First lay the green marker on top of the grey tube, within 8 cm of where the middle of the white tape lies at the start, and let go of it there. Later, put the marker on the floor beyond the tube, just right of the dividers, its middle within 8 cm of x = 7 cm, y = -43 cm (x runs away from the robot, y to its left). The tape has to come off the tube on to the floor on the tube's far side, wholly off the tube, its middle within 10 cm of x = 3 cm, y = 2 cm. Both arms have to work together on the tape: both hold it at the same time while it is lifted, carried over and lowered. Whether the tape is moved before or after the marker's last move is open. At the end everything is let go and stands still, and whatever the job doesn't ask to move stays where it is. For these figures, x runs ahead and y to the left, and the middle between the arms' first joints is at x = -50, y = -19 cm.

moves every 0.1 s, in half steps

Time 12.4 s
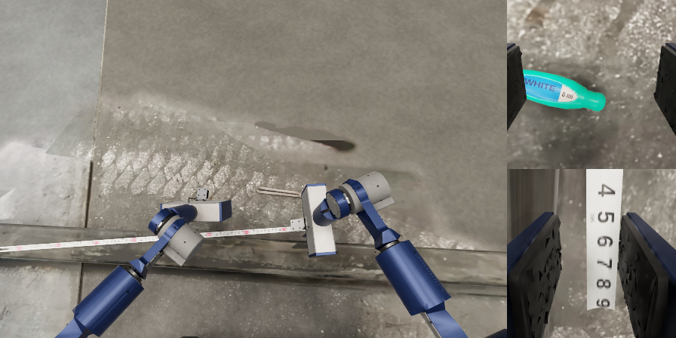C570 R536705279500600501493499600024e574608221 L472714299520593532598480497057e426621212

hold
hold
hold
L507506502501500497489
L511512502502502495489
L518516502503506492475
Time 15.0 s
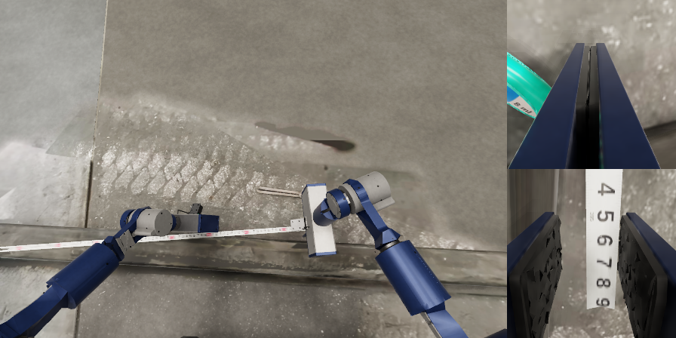C570 R536705279500600501493499600023e574608221 L470727287544589513590458490000e421611224

L483502494494502507500
L496498500
L503494503
L503482503500502500514
L504474500500502500506
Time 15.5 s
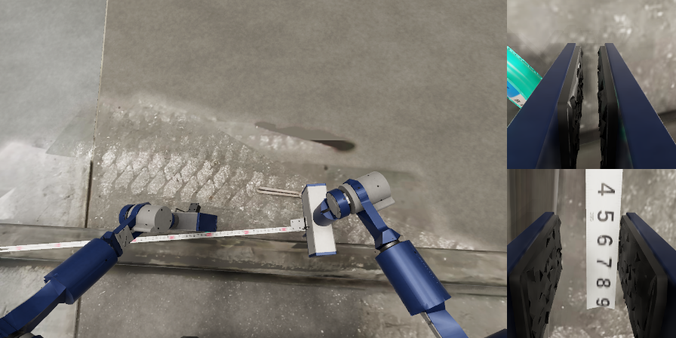C570 R536705279500600501493499600023e574608221 L468726286541591509591460490006e421608226

L499478503
L495470519509492512514e442622400
L483468532516488524517e427668367
L491458538521490533530e428694348
L507444547526492535525e436718334
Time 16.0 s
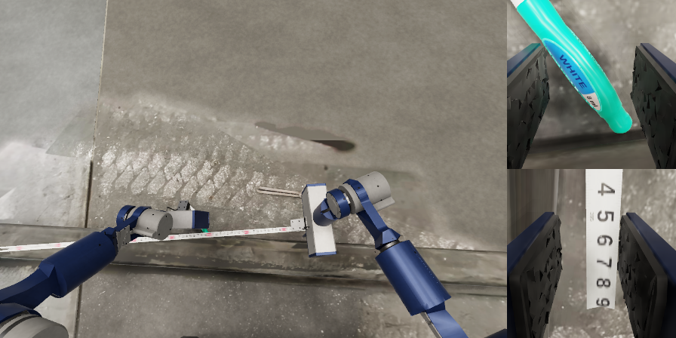C570 R536705279500600501493499600023e574608221 L458723289525595516597475497040e426592234

L522436551529494532523e442740323
L529436553529496530515e446758317
L534448543524500518505e443774310
L533458536519500510500e444784307
L525464537517500504500e455782307
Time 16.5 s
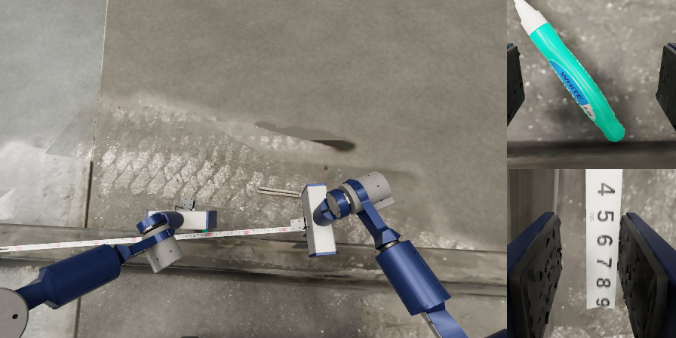C570 R536705279500600501493499600023e574608221 L461719290512597523599489496059e422591235

L515464545516496502500e477770307
L497462559516494502500e502746317
L475462568517490504500e523714332
L445470573514486508500e535676353
L416482567511482511500e537638380
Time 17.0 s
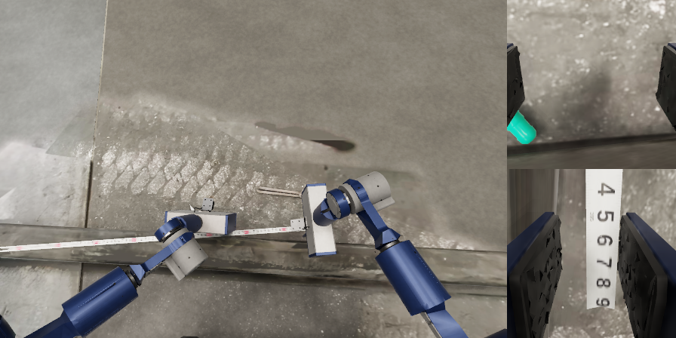C570 R536705279500600501493499600023e574608221 L472714292517594528598485492059e417610223

L406498545505484513500e527602410
L436508512499490509500e517570440
L486506497e512552459
Le510546464
Le510546464
